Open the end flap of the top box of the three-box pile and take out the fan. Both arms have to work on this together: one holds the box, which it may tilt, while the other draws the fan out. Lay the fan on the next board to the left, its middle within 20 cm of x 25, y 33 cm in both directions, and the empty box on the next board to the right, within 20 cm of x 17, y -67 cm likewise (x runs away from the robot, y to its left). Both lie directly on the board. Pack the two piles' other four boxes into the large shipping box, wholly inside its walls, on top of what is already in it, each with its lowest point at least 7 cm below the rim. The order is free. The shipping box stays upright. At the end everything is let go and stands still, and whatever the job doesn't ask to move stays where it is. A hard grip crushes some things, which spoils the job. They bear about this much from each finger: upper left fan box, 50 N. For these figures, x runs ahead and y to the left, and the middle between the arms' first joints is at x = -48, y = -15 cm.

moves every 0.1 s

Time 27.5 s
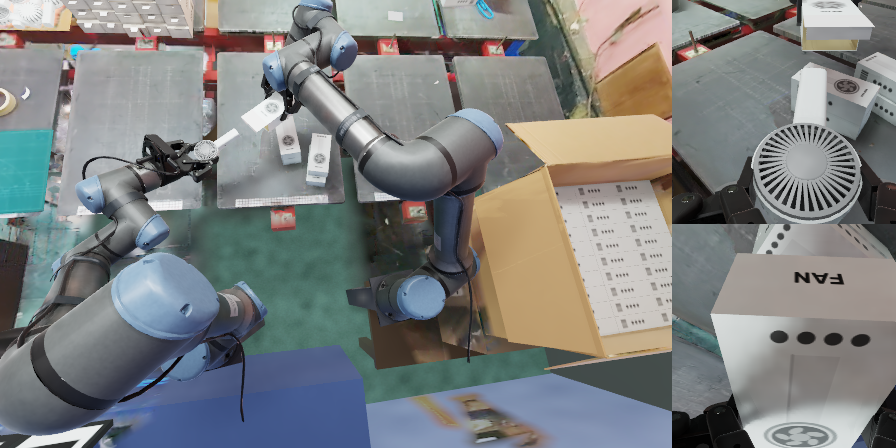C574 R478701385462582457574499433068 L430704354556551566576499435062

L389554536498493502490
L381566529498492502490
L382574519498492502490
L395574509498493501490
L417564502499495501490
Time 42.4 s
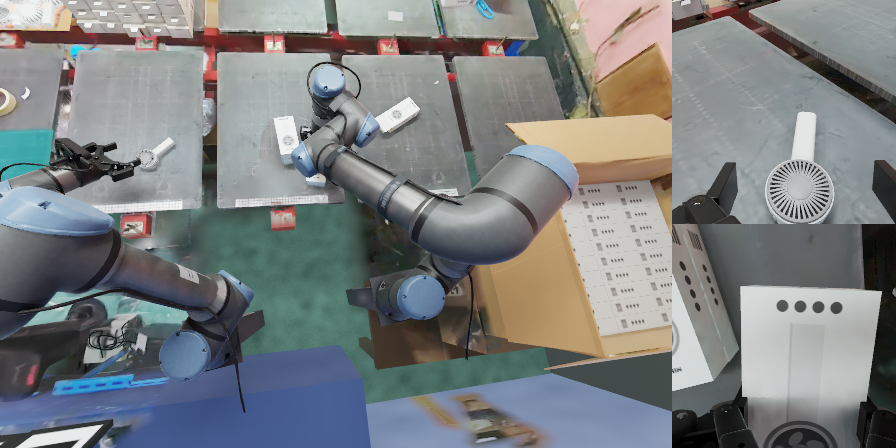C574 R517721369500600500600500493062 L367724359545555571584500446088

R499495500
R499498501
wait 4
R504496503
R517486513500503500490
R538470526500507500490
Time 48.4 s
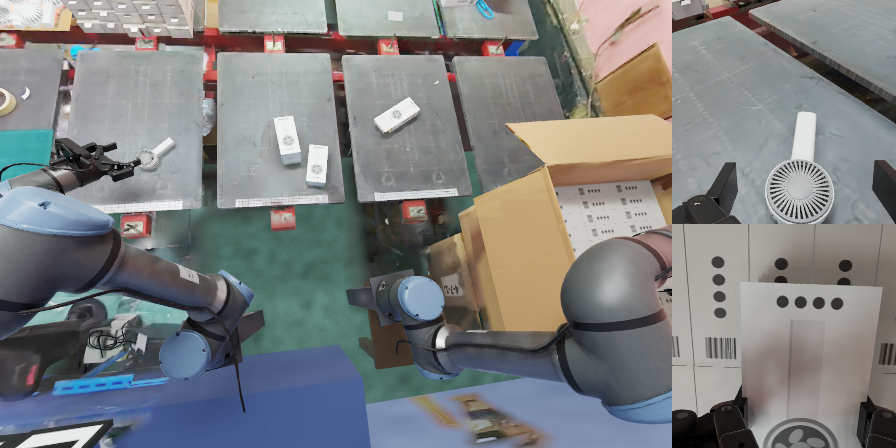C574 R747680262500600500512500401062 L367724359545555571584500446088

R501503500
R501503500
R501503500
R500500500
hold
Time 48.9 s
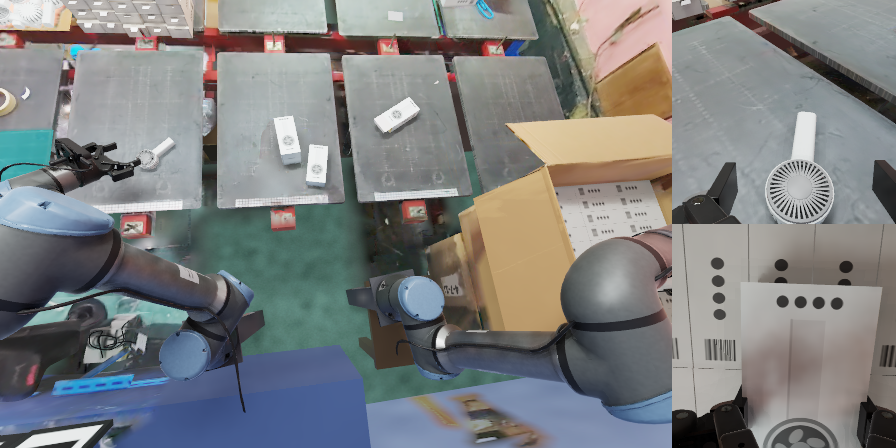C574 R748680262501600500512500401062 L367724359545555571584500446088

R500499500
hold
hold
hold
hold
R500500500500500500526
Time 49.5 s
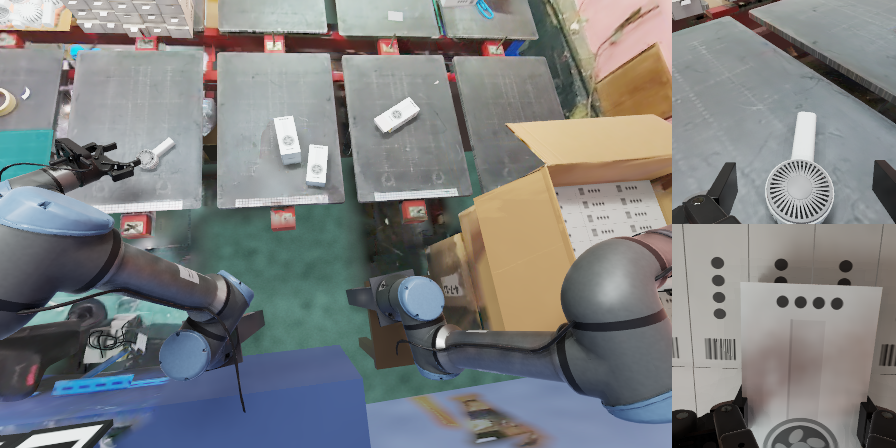C574 R748680262500600500512500401062 L367724359545555571584500446088

R500500500500500500526
R500499500500500500526
R500499500500500500522
R500485500500500500508
R499472500
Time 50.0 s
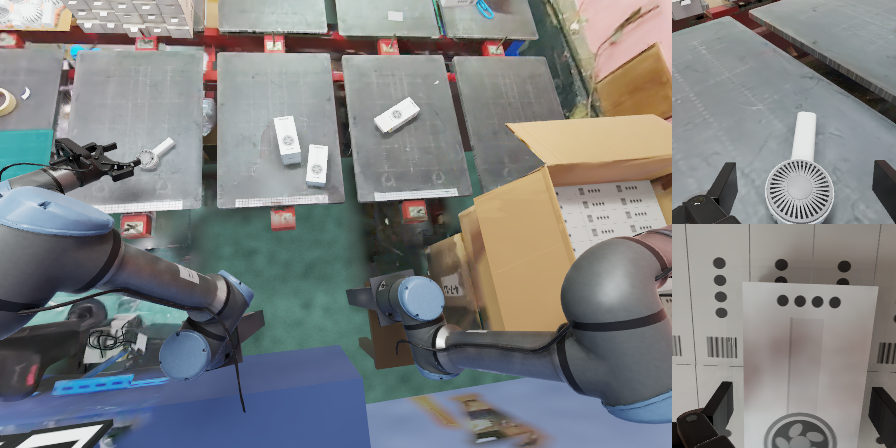C574 R748677262500600500512500401088 L367724359545555571584500446088

R487457505500498500500
R475453510500497499500
R460453518500495499500
R454458520500495499500
R449462522500494500500
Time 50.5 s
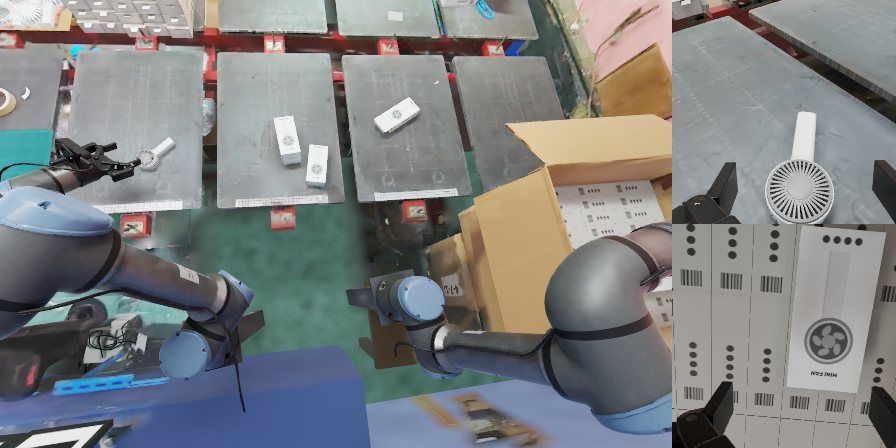C574 R736659267501600500517500401088 L367724359545555571584500446088

R450462521500494500500
R450462521500494500500
R450462521500494500500
R449462521500494500500
R449462521500494500500
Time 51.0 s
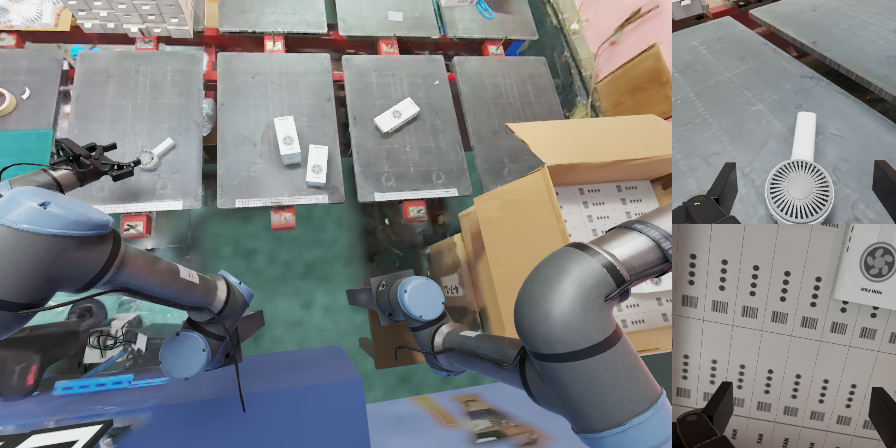C574 R710641278500600500527500404088 L367724359545555571584500446088

R450461521500494500500
R450461522500494500500
R450461522500494500500
R450461521500494500500
R451462520500494500500
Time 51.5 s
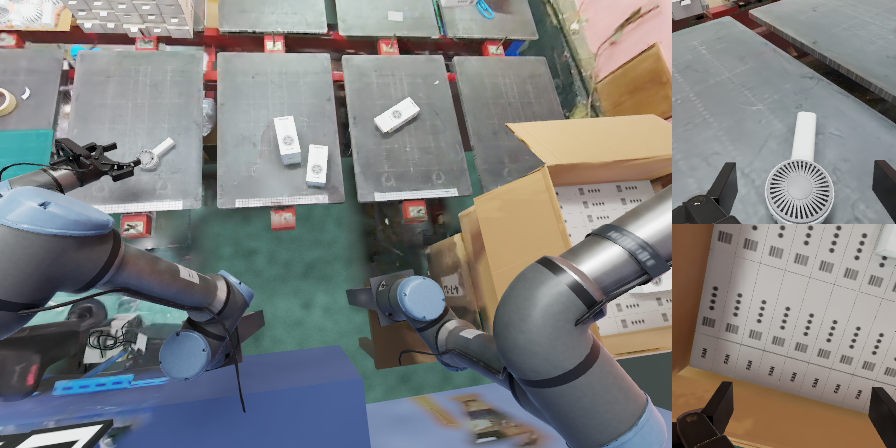C574 R688623287500600500536500407088 L367724359545555571584500446088

R452463520500494499500
R460470517500495499500
R469476513500496499500
R484488506
R494495502
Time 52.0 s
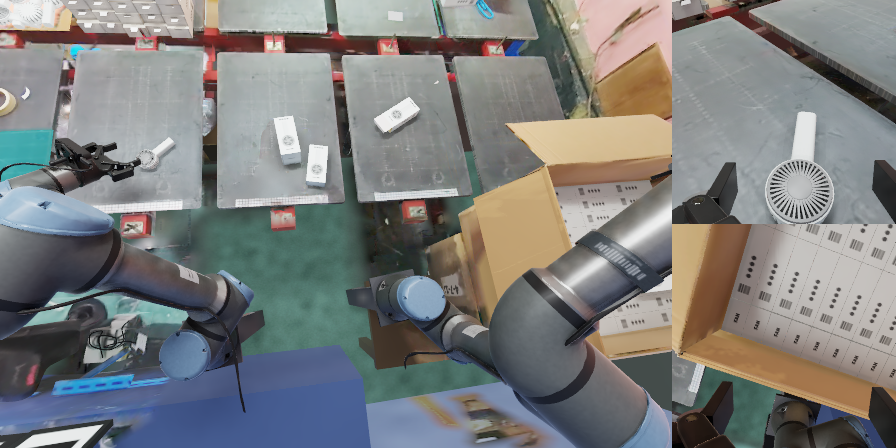C574 R673612293501600500542500409088 L367724359545555571584500446088

R500500500
hold
R500501504
R500506518500497500500
R500513538500494500500
R497521561500489501500
R491529579500487501500
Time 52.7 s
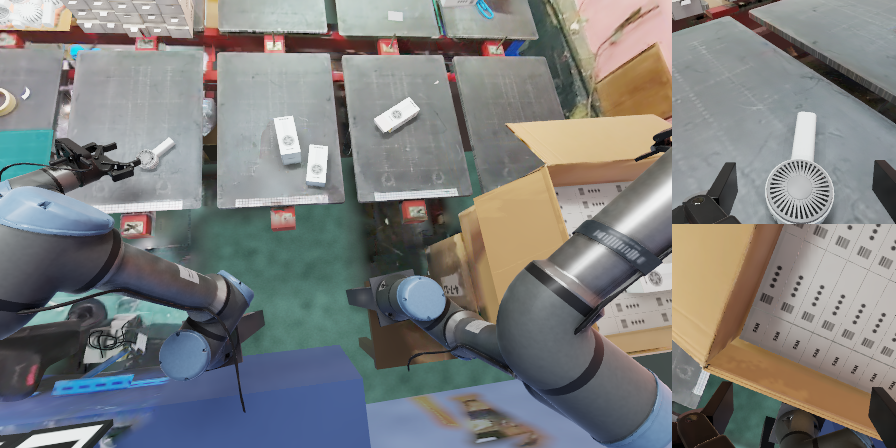C574 R673617309500600500550500414088 L367724359545555571584500446088

R480536596500483500500
R466544609500481500500
R449550618500479500500
R429558622500477500500
R448538578500485500500
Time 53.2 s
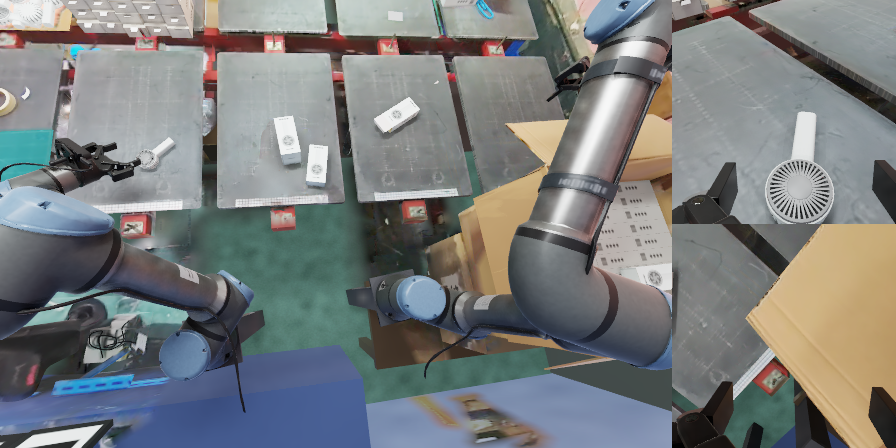C574 R652639359500600501575500433088 L367724359545555571584500446088

R434542575500484500500
R412551581500482500500
R420546570499483500500
R410548560499483500500
R387557558500481500500
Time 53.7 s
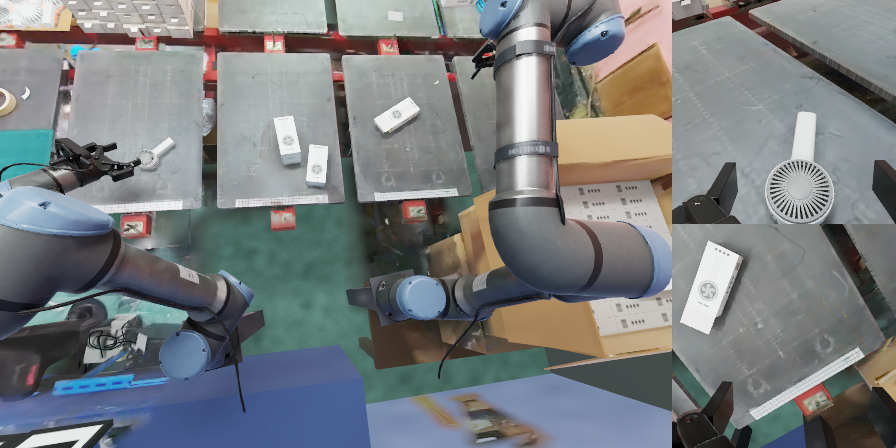C574 R617659390500600500589500455088 L367724359545555571584500446088

R399550549500483500500
R396550534500484500500
R378557525499481500500
R391550520500484500500
R395549506500484500500
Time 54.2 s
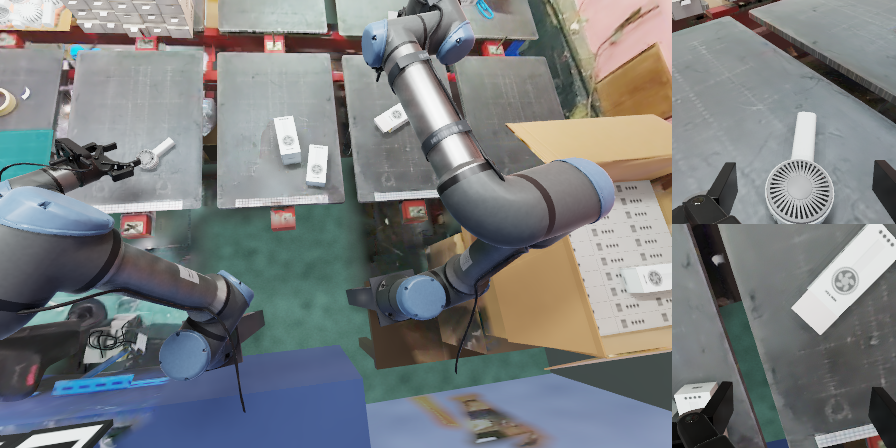C574 R567682404500600500598500480088 L367724359545555571584500446088

R384554496500483500500
R398547495499485500500
R408544485499487500500
R404547475500485500500
R378559462500481500500
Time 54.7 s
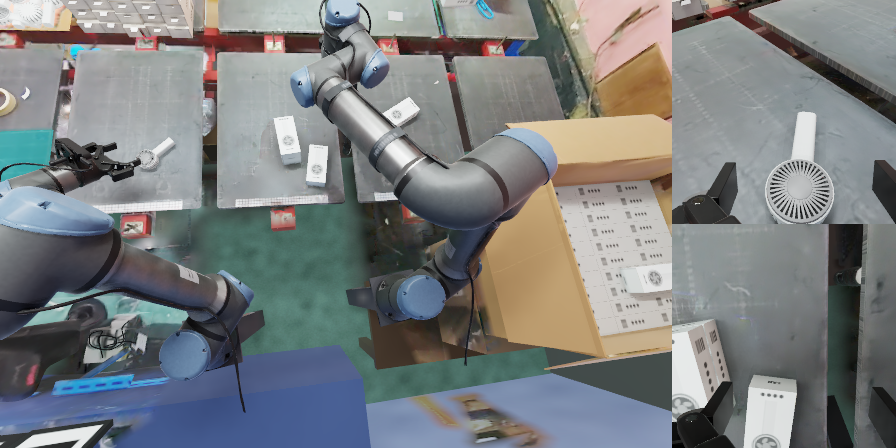C574 R517706398500600500600500506088 L367724359545555571584500446088

R401551460500484500500
R422541462500488500500
R443531468500491500500
R466518480500494500500
R486509491
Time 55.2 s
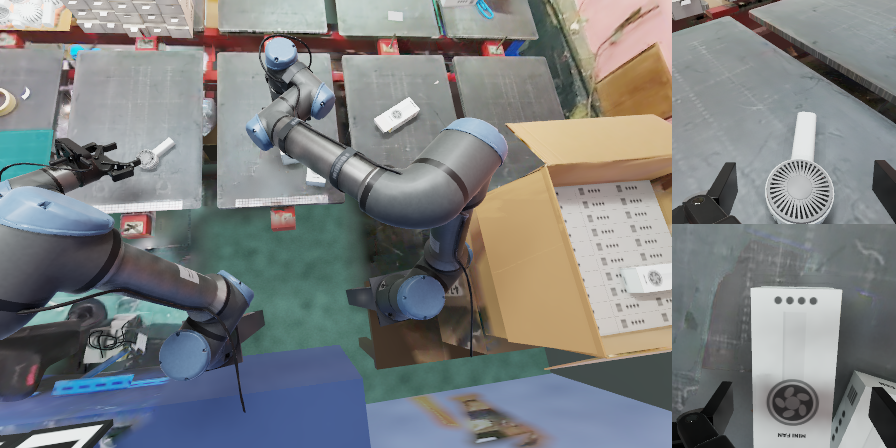C574 R488721385500600500597500522088 L367724359545555571584500446088

R497503497
hold
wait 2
R499504500
R499508500
R500511499
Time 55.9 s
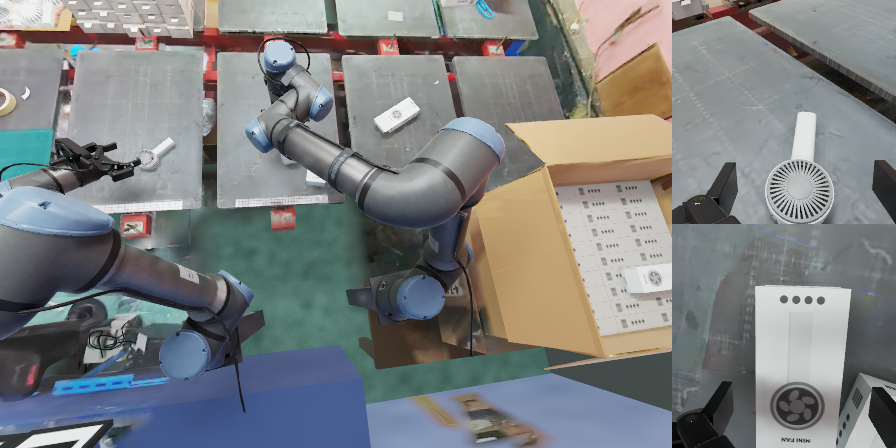C574 R487722384500600500597500523088 L367724359545555571584500446088

R500512499
R500512499
R499512499499499499500
R500509499
R500508500
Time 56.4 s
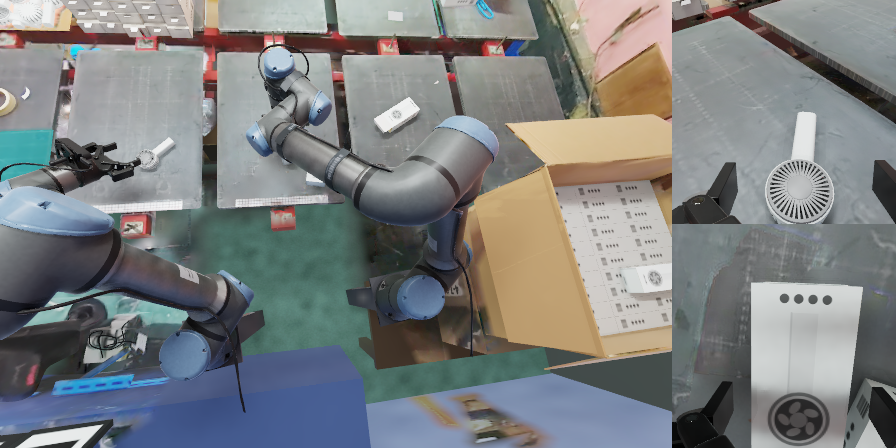C574 R487727384501600499597500524088 L367724359545555571584500446088

R500507500
R500509500
R500509500
R500509500
R500509500
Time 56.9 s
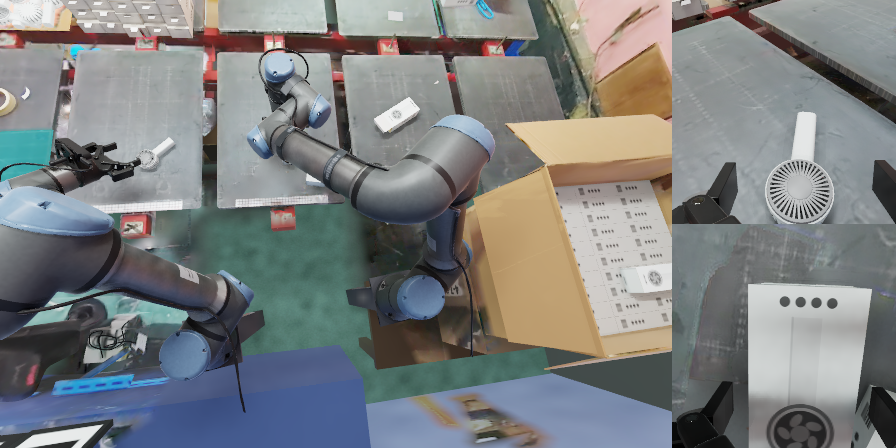C574 R487731384501600499597500524088 L367724359545555571584500446088

R500509500
R500509500
R501508499
R501508499
R500506500
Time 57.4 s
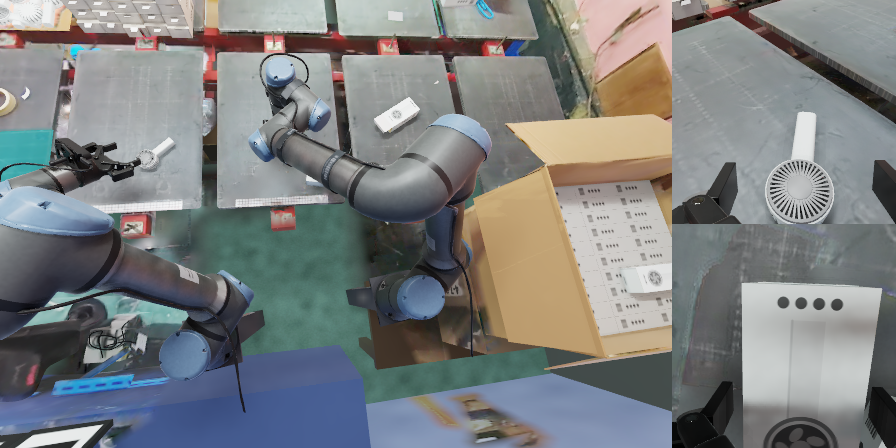C574 R487734384501600499597500524088 L367724359545555571584500446088

R500503500500500500460
R500500500500500500460
R500499500500500500460
R500499500500500500460
R500499500500500500460
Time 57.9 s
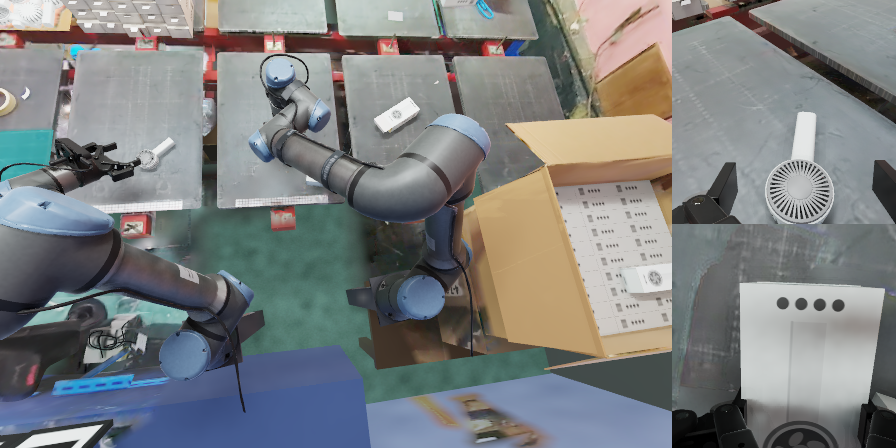C574 R487735384501600499597500524062 L367724359545555571584500446088

R500499500500500500460
R500495500500500500460
R500491500
R499488501
R499487501
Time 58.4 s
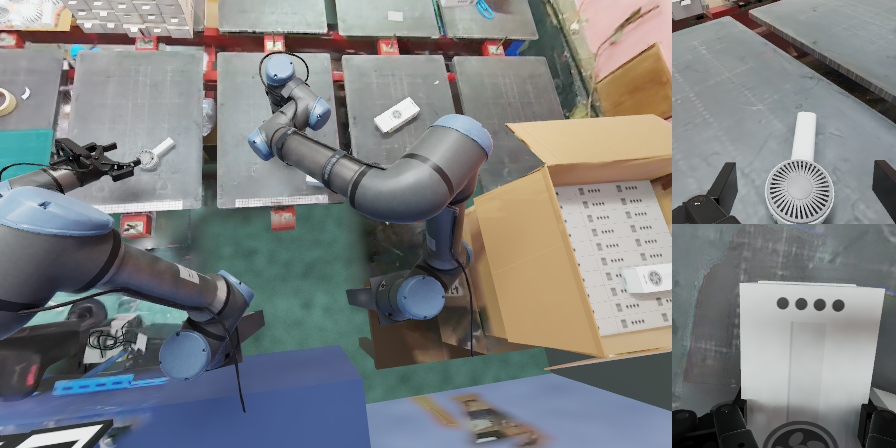C574 R488733384501600499597499524062 L367724359545555571584500446088

R499487501
R500487500
R499492500
R499496500
hold
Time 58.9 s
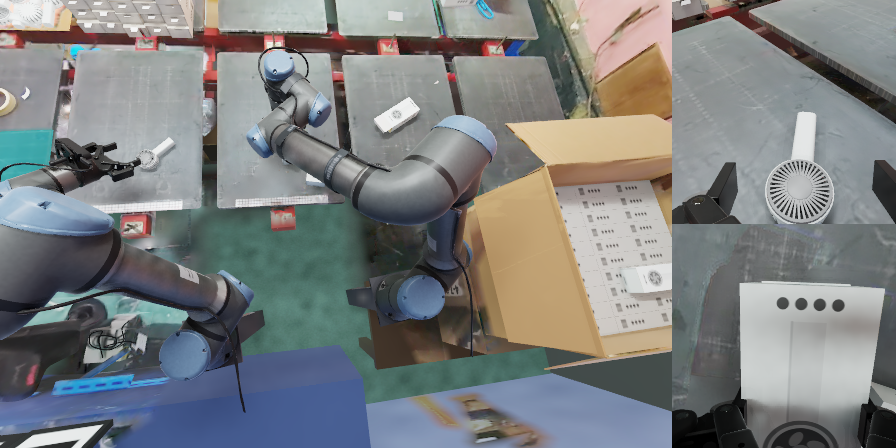C574 R487729384501600499597500524062 L367724359545555571584500446088

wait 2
R504496504500501501490
R515489514501504501490
R534477529501507501490
R555464542502511500490
R577451551502514501490
R597441555503517501490
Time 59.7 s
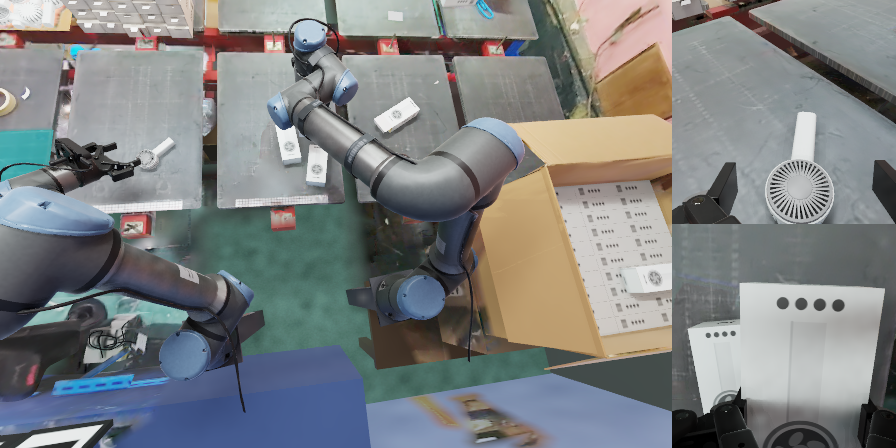C574 R509715399499600501600500509062 L367724359545555571584500446088

R618432554503520501490
R637424547503522500490
R593449527502515500490
R602445518503516500490
R625434507503519500490
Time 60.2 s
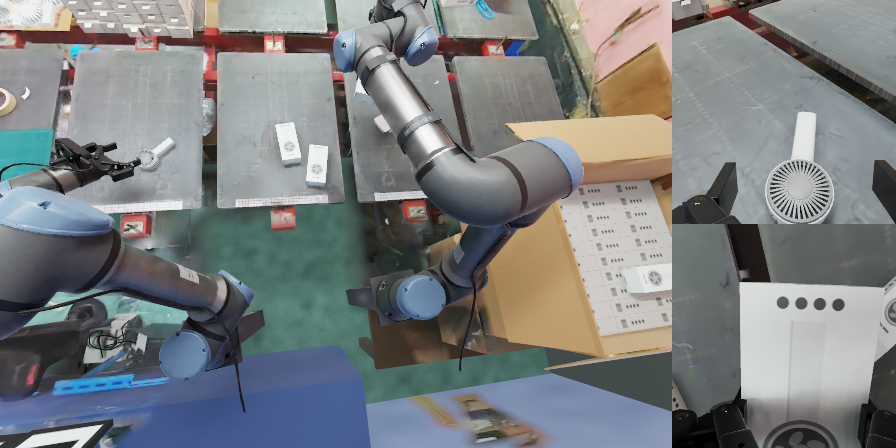C574 R560687415500600506598501481062 L367724359545555571584500446088

R612441506503517500490
R613440491502517500490
R631432474503520500490
R616440475503518500490
R610440460503517499490
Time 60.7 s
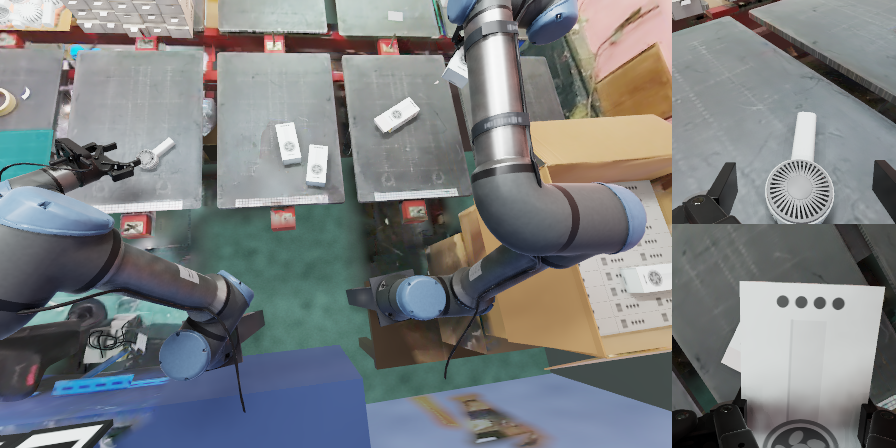C574 R613658409502599510589503454062 L367724359545555571584500446088

R618433440502520498490
R604441446502518498490
R591445435502517499490
R592441417503519499490
R581448426503517499490
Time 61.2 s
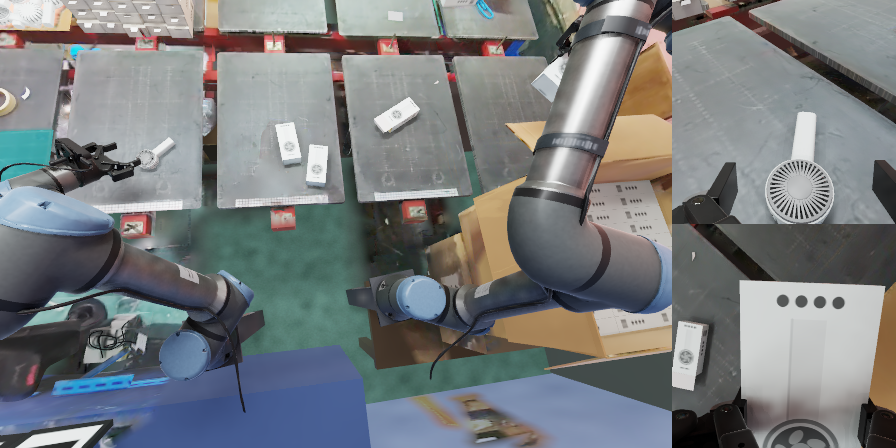C574 R662629377508599512570503429062 L367724359545555571584500446088

R564452422502516498490
R560451410501517498490
R552457421501515498490
R537463426501513498490
R531464421501513498490
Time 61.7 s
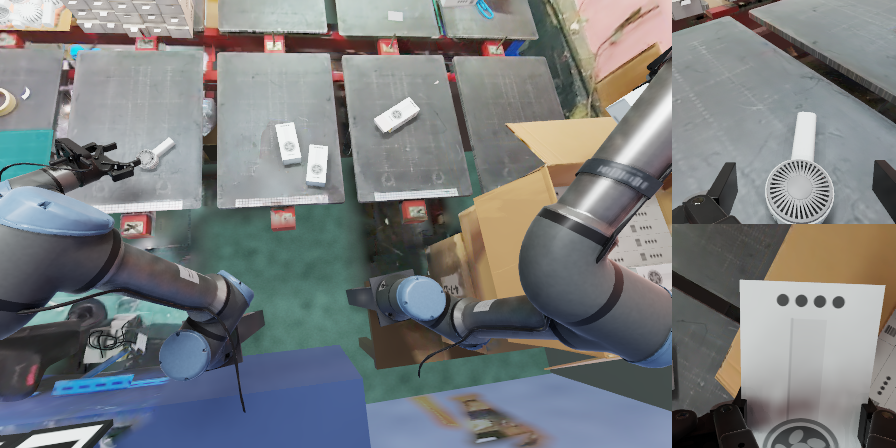C574 R681613348513598512555503417062 L367724359545555571584500446088

R535455399502517498490
R521465418501513498490
R512475440501510499490
R506485463500506499490
R503494483
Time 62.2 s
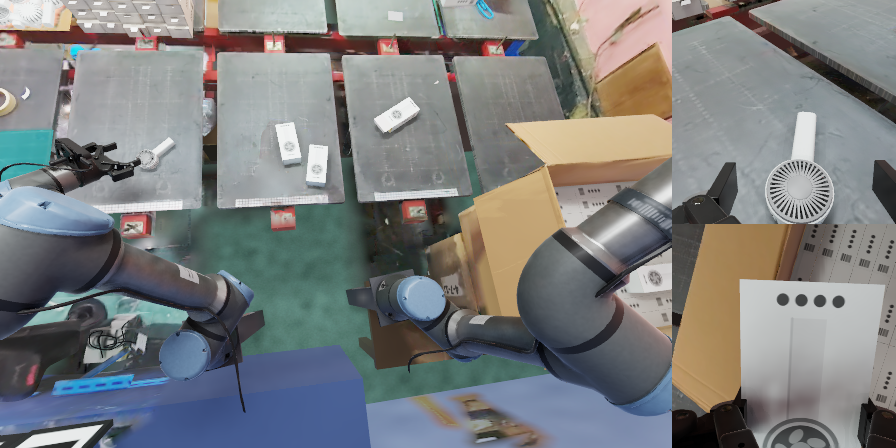C574 R692597313518598511537503407062 L367724359545555571584500446088

R501499496
hold
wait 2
R510509501500501501490
R534534503498503503490
R566571501497507505490
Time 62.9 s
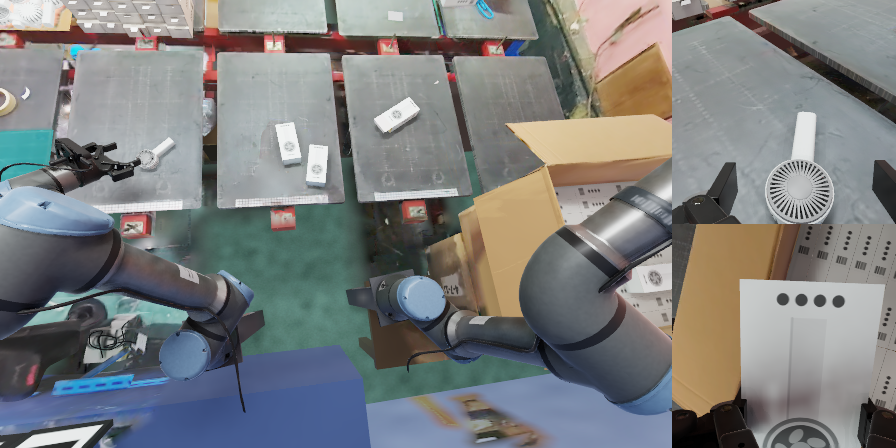C574 R699604313516598509534503406062 L367724359545555571584500446088

R591607490495510507490
R563578489497508505490
R564591476497508507490
R567609462497510508490
R557596463497508507490
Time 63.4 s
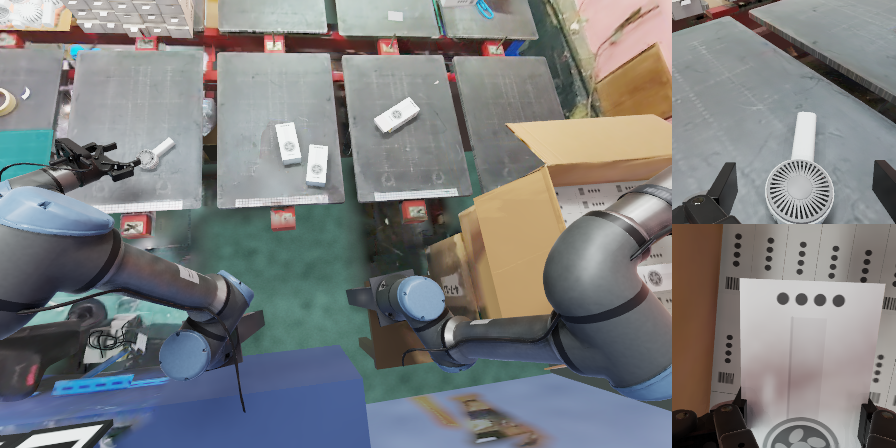C574 R733650302506600502520500402062 L367724359545555571584500446088

R542586460498507506490
R532579459499507505490
R531581456499507506490
R511536480500503503490
R502510495
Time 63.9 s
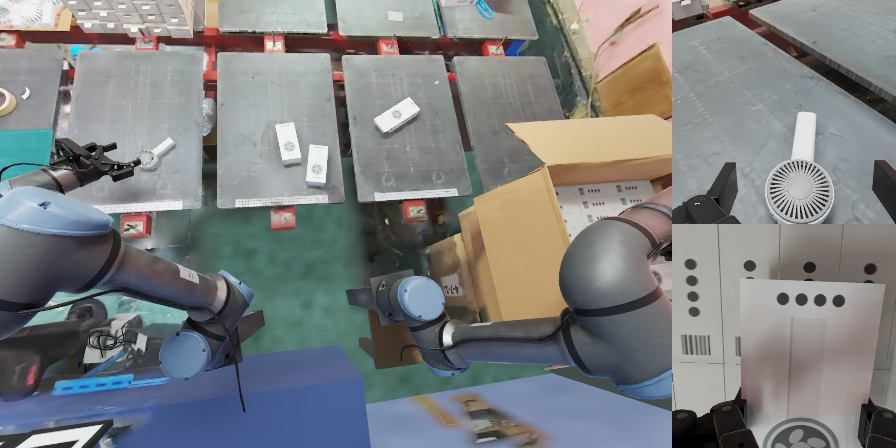C574 R745678288500600500512500401062 L367724359545555571584500446088

hold
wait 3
R500504501
R500507501500500499490
R500508501
R500505501
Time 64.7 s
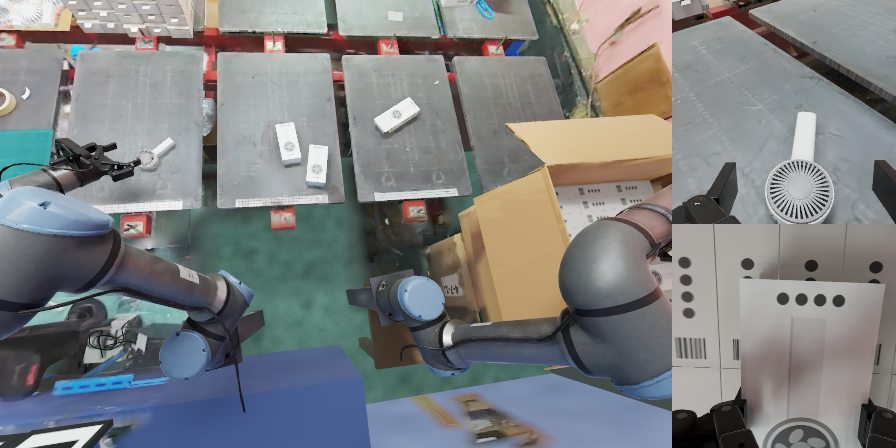C574 R744680288500600500512500401062 L367724359545555571584500446088

R500501501499500500526
R500500501499500500526
R500499500500500500526
R500499501500500500522
R500486501500500500508
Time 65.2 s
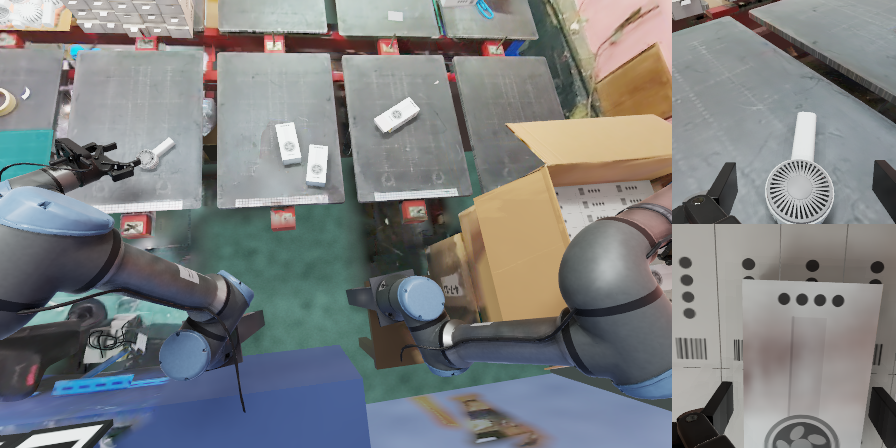C574 R744680288500600500512500401088 L367724359545555571584500446088

R500473500
R492456503
R483449505500498500500
R467449510500496500500
R457457513500494500500
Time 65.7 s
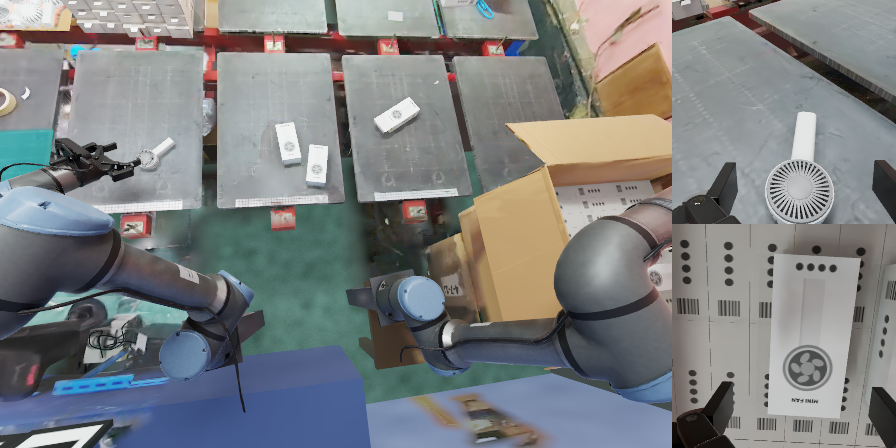C574 R737660290500600499515499401088 L367724359545555571584500446088

R449462516500493500500
R449463515500493500500
R449463515500493500500
R449463515500494500500
R449464515500494500500
